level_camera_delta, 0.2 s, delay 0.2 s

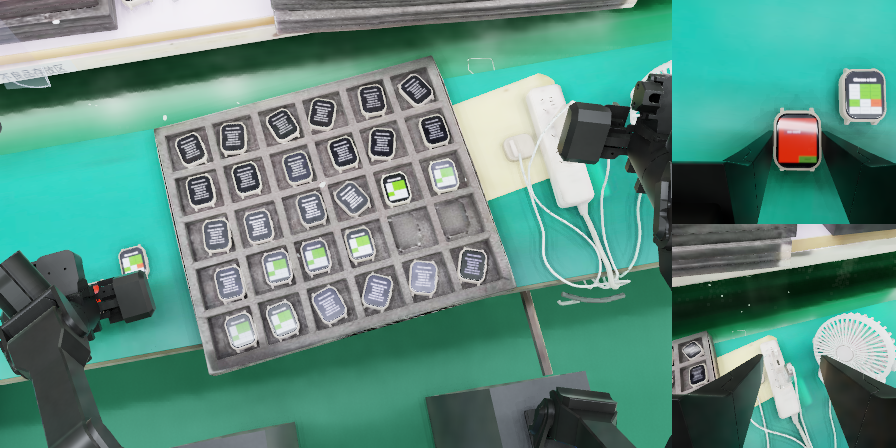R 343 740 327, 11 65 75, 99 -1 -13, 43. L -343 981 149, -12 92 37, 96 1 28, 35. Camera 1012, 0 97 26, 100 0 0

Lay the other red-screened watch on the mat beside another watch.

R500500500500500500501 L500508500500500500493
